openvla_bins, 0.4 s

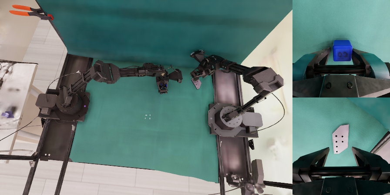R 343 -125 1099, -1 38 93, 91 -37 16, 61. L 104 -70 1121, 11 36 93, 11 92 -37, 50. Camera 1026, 2 -37 -93

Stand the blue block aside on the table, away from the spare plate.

128 128 128 128 128 128 255 129 124 124 129 128 126 116
